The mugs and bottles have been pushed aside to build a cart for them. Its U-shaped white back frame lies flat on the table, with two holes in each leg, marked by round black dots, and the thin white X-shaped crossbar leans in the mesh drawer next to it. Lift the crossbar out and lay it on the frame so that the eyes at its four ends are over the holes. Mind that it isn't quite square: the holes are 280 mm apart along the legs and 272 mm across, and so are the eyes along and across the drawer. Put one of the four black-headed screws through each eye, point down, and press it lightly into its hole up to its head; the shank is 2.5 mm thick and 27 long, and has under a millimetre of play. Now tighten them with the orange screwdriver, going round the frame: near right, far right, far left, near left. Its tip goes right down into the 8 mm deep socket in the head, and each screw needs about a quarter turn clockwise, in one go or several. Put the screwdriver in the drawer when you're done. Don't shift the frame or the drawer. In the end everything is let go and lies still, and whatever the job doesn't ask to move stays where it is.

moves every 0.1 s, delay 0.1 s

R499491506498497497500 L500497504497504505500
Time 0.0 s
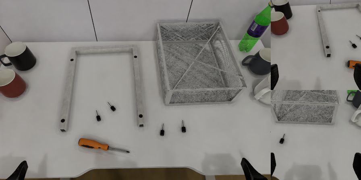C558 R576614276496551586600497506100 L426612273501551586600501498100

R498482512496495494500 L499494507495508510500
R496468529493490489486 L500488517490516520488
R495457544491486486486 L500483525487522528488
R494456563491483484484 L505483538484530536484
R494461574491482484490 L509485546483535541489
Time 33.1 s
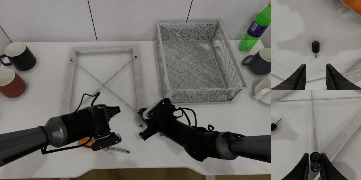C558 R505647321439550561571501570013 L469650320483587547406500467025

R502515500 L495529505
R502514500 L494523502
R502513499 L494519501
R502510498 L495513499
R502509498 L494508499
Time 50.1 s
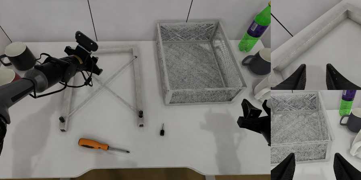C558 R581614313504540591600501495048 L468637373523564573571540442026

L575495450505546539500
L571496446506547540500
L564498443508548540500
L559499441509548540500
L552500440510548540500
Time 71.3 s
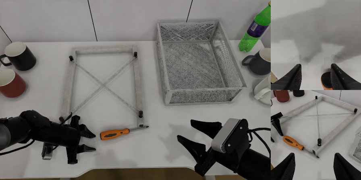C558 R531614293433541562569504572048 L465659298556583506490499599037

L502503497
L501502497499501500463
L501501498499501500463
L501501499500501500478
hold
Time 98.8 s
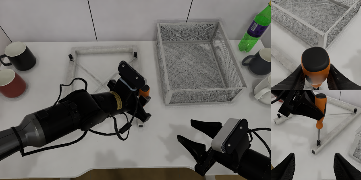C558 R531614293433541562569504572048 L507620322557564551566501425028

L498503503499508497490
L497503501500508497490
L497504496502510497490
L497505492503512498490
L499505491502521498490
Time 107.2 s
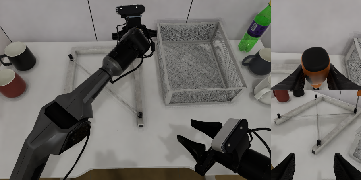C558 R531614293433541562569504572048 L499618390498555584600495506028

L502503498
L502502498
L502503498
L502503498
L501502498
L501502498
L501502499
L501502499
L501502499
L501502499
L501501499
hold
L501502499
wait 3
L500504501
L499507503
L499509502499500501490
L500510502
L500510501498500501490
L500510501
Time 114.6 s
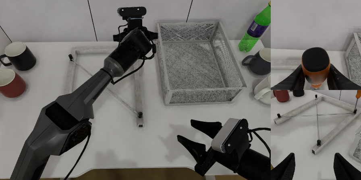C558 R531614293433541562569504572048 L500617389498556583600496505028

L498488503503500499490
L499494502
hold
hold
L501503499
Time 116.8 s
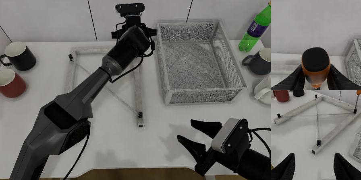C558 R531614293433541562569504572048 L499616390497555584600496506028

L501502501
L501500502
L501499502
L501499502
hold
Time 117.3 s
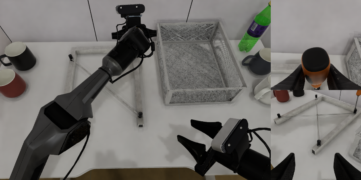C558 R531614293433541562569504572048 L499617390498555584600496505028

hold
hold
L498499501
L498499501
L498498500
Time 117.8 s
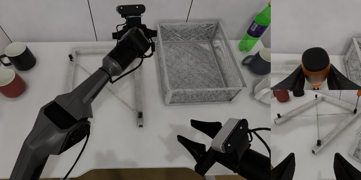C558 R531614293433541562569504572048 L499617390498555584600496504028

L499499500
hold
L500498500
hold
L500499500
L500501501
L501503501
L501505501
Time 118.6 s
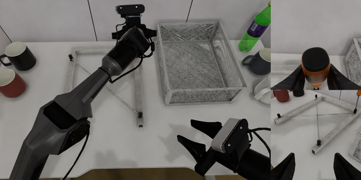C558 R531614293433541562569504572048 L499617390499554584600495505028

L501507500499499501490
L500509500
L500507500
L500507500
L500507500
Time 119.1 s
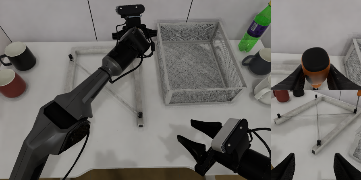C558 R531614293433541562569504572048 L499617390499554584600494505028

L500507500
L500507500
L500507500
L500507500
L500506499
L500505499
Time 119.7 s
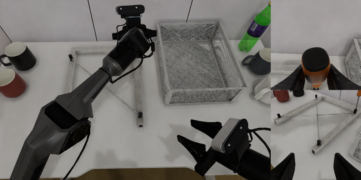C558 R531614293433541562569504572048 L499618390498554584600495506028

L500505499
L500505499
L500505499
L500504500
L500504500
L500504500
L500502500
hold
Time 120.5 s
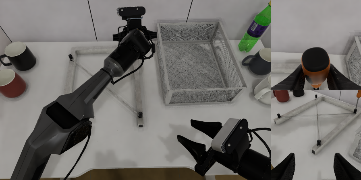C558 R531614293433541562569504572048 L500619390497555584600496506028

hold
L500501500
L500503500499500500490
L501504500499501500490
L503504500498502501490
L507503502497512502490
L511502504495521503490
L510501504497530503490
L509500502498534501490
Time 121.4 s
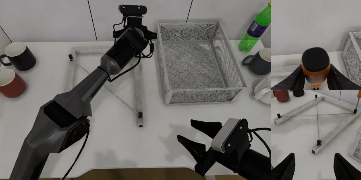C558 R531614293433541562569504572048 L501619391510558581599501487028

L505501500500533500490
L502502499500530500490
L502503497500528500490
L502504495499527500490
L502504495499530500490
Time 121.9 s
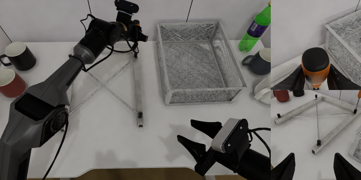C558 R531614293433541562569504572048 L502619391543559568584501446028

L502502495500533500490
L500502494502531499490
L497502494505526498490
L496502497503515498490
L497503500501506499490
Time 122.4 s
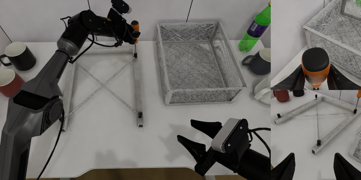C558 R531614293433541562569504572048 L501619390567556549558502419028

L498494500501501499490
L498485499502500499490
L497475497503500498490
L496465496505500497490
L486465500501490498490
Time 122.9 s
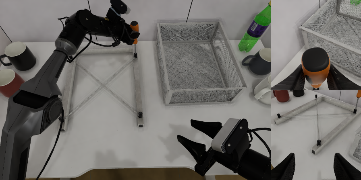C558 R531614293433541562569504572048 L501618390567556549557503418028

L476465504496480500490
L460472507495467499490
L450477506496459499490
L448478504501458498490
L449475504505459497490
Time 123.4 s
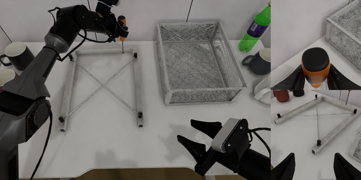C558 R531614293433541562569504572048 L484614390539565565586499449028

L452476504506461496490
L454477503506462496490
L451479502507460496490
L447481499506458497490
L442484497505455497490
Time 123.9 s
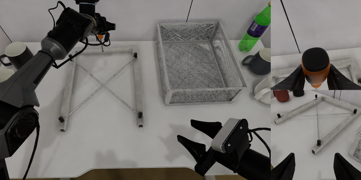C558 R531614293433541562569504572048 L463611390496563578600501504028

L440486497504454498490
L439489493507454495490
L438493488510454494490
L441495484514459490490
L442494483517464487490
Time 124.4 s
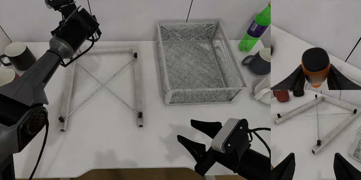C558 R531614293433541562569504572048 L440611385452559565578495563028

L461497489513478491490
L478497495509488496490
L491497500504496500490
L498497502
L500496502
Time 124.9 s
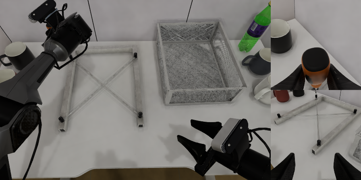C558 R531614293433541562569504572048 L430614382443557559562484576028

L500496502
L500495501
L500494501
L500494501
L500494501
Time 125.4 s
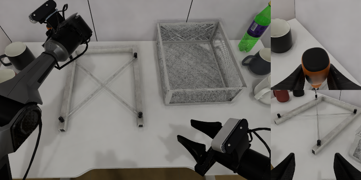C558 R531614293433541562569504572048 L430614382442557559562484577028

L500495501
L500495501
L501496501
L501496501
L501496501
L501497501
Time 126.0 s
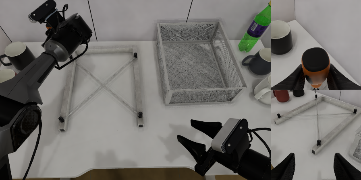C558 R531614293433541562569504572048 L429614382442556559562484577028

L501498500
hold
hold
hold
hold
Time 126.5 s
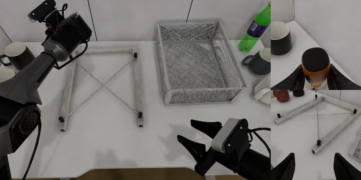C558 R531614293433541562569504572048 L430613383442555560562483576028

hold
L500503501
L500505501499500501490
L500506501
L500508502498500501490
L501509502
L501510502
L501508502
L501506501
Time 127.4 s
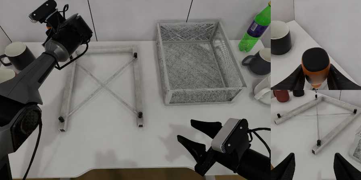C558 R531614293433541562569504572048 L430614383442556560563484576028

L500506501
L500506501
L500506501
L500505501
L500504501
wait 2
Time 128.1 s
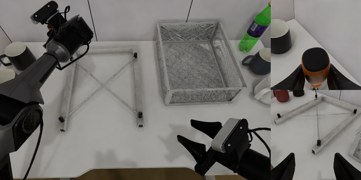C558 R531614293433541562569504572048 L430615383442556559563485576028

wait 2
L500500500499500500490
L500501500
L500503500
L500504500
L501505500498500500490
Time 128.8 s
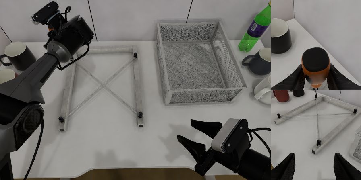C558 R531614293433541562569504572048 L430616383442556559563485576028

L502507500
L502506500
L502505499
L502505499
L501505499
L501505499
L502505499
L501505499
L501504499
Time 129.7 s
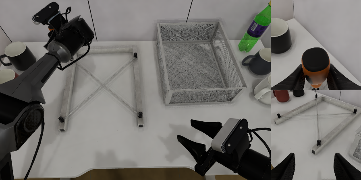C558 R531614293433541562569504572048 L430617383442556559563486576028

L501502499
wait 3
L501501500
L502502500
L502503500499500500490
L502503500498501501490
L508501510493511505490
L514500519488521509490
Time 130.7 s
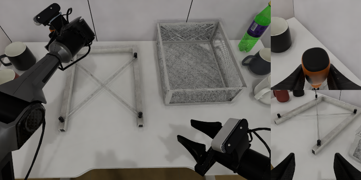C558 R531614293433541562569504572048 L431618384442557559565489575028

L515500517491532509490
L513500513497540505490
L509501506501542501490
L506500502502542499490
L504500501502537499490
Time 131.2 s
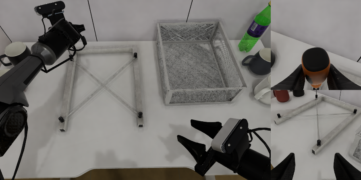C558 R531614293433541562569504572048 L434618388472559576594501534028

L502500500501531499490
L501501500501525499490
L500501499501520499490
L500502499501517499490
L500502498500516500490
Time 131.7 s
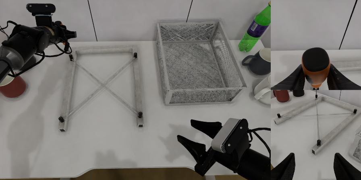C558 R531614293433541562569504572048 L434618388502560580600501496028

L501503498500516500490
L502503497500517500490
L503504496499522499490
L504504495498526499490
L505504494497534499490
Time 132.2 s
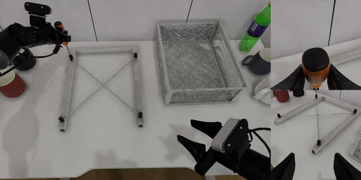C558 R531614293433541562569504572048 L434618387524559577595502469028

L505504492497539499490
L502502494499542500490
L500501495500542500490
L501502490507535504490
L502503484514527507490
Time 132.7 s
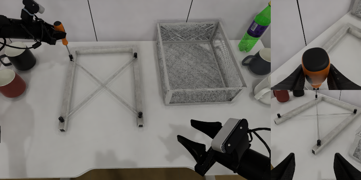C558 R531614293433541562569504572048 L435618386560559554565503424028

L502503487511516505490
L499503493505506502490
L498494497502501500490
L500486497502499500490
L500476495504499500490
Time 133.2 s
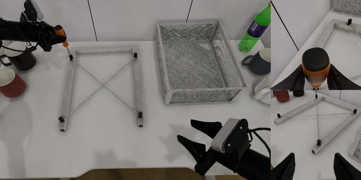C558 R531614293433541562569504572048 L436618383565557551553513417028

L500467493506499500490
L497469489495491496490
L494477486484482492490
L494488473484474491490
L495495461489470494490
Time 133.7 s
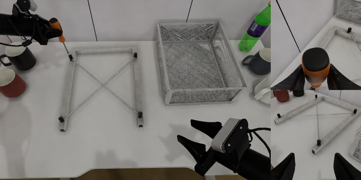C558 R531614293433541562569504572048 L436609378560559554566501425028

L497496447497465498490
L496495440501459499490
L495494443503461500490
L493494451504465500490
L492494463504472500490
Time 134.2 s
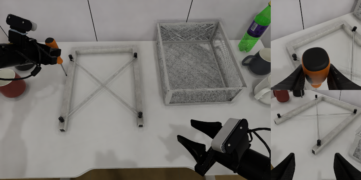C558 R531614293433541562569504572048 L438609353529562573594498465028

L493494471504478500490
L493494478503482499490
L495494480504484499490
L496495481504485499490
L497495481504486500490
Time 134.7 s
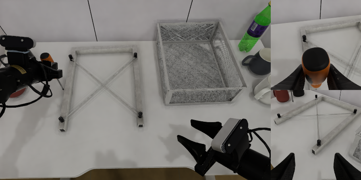C558 R531614293433541562569504572048 L437610341508563578600499491028

L497495478503485500490
L496497474502484500490
L495500466502480500490
L494502461502476500490
L492502458502474500490
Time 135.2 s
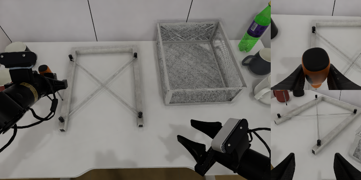C558 R531614293433541562569504572048 L439611329490562578599499513028

L490501458502473500490
L490502473503481501490
L491504487503489501490
L491506497502495502490
L494507501502498502490
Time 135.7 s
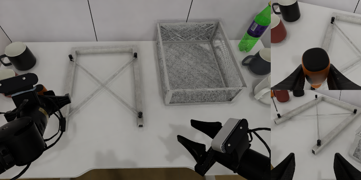C558 R531614293433541562569504572048 L438613318473562574594499535028

L496504502
L498502503
L498500503
L499499503
L499499503
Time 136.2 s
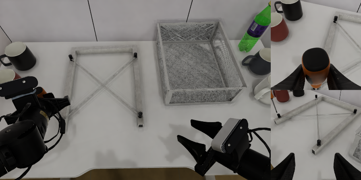C558 R531614293433541562569504572048 L437615317472561574593499536028

L499499503
L499500502
L499500502
hold
hold
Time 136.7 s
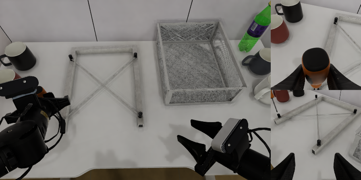C558 R531614293433541562569504572048 L437615318471560575593500536028

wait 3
L499501500
L499503500
L499505500
L499506500
L499505500
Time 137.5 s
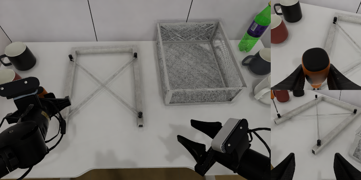C558 R531614293433541562569504572048 L437616318472560575594500535028

L499504500
L499503500
hold
hold
hold
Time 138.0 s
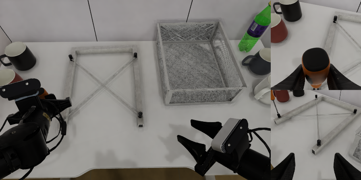C558 R531614293433541562569504572048 L437617318471560575593500536028

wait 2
L499502500
L500504500
L500505499
L501506499
L501506499
L501505499
L501503499
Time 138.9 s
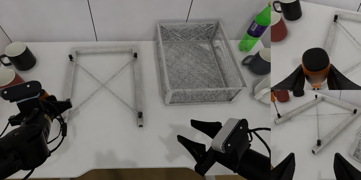C558 R531614293433541562569504572048 L437619318472559575593500536028

L501502499
hold
hold
L501503499
L501505499
L503505500500502500490
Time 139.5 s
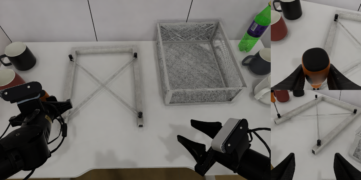C558 R531614293433541562569504572048 L437620318471559575593499536028

L505505500499504500490
L508505500499515501490
L509505499498526501490
L509504498499531500490
L509503498500532499490
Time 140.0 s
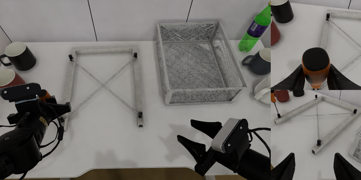C558 R531614293433541562569504572048 L438620319487559580599501516028

L506503497500525499490
L504502498500520499490
L501503498500514499490
L501503498500511499490
L501503498499509499490
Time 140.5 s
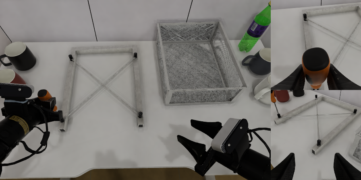C558 R531614293433541562569504572048 L438619319509559580599501488028

L501503499498508499490
L501503498499508499490
L501503497500507499490
L502504496499509500490
L503504496499510500490
